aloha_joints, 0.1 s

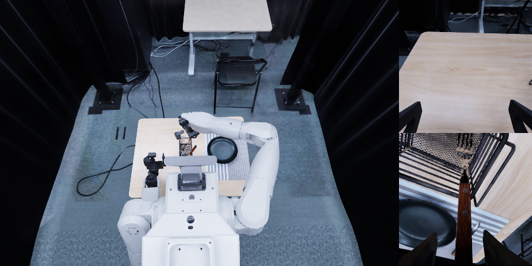R joints -79 -24 96 92 16 -44 87, 563 11 179, 8 -17 -98, 90 43 0, 46. L joints -31 2 4 -126 4 27 0, 448 252 120, 93 2 -37, 2 -100 0, 89. Camera -145 -33 1453, 49 0 -87, -2 -100 -1
[-0.532, 0.042, 0.062, -2.197, 0.065, 0.476, 0.005, 0.99, -1.383, -0.424, 1.680, 1.606, 0.285, -0.776, 1.511, 0.51]

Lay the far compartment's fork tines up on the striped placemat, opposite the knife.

[-0.532, 0.042, 0.062, -2.197, 0.065, 0.476, 0.005, 0.99, -1.383, -0.424, 1.680, 1.606, 0.285, -0.776, 1.511, 0.49]
